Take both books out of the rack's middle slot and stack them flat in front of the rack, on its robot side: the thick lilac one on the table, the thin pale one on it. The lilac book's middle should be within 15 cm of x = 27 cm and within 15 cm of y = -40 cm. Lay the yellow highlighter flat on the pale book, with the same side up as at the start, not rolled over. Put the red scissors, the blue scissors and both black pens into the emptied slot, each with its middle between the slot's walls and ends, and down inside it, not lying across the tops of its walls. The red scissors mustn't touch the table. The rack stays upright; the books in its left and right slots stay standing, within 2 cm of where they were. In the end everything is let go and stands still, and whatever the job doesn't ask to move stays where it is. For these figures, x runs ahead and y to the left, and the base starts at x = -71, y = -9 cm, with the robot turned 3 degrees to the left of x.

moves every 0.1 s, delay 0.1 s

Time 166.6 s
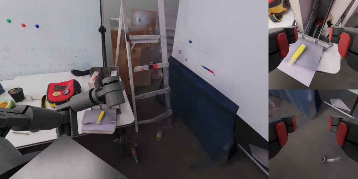C535 R669746319541564565585500447106e586636204 L448644430476571566592495539106e420604355 E531535

hold
hold
hold
hold
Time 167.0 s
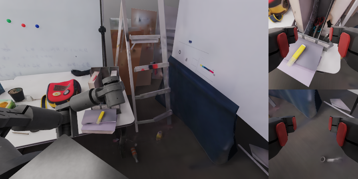C535 R669746319541564565585500447106e586636204 L448644430476571566592495539106e420604355 E531535

hold
hold
hold
hold
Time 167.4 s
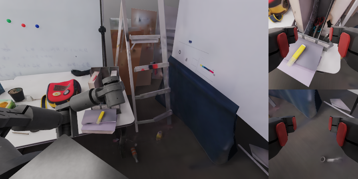C535 R669746319541564565585500447106e586636204 L448644430476571566592495539106e420604355 E531535

hold
hold
hold
hold
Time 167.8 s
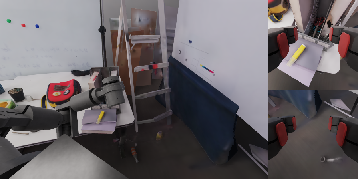C535 R669746319541564565585500447106e586636204 L449644430476571566592495539106e420604355 E531535

done
